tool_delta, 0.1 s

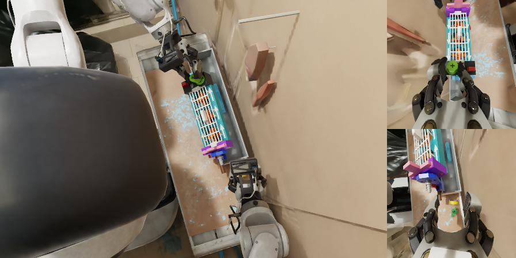R 147 869 48, -7 65 75, 99 -5 13, 60. L 1 833 318, 53 49 -70, -81 53 -25, 23. Camera 1056, 0 98 19, 100 0 0

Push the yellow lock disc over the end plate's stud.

R443503523500505504501 L501503498501500502477
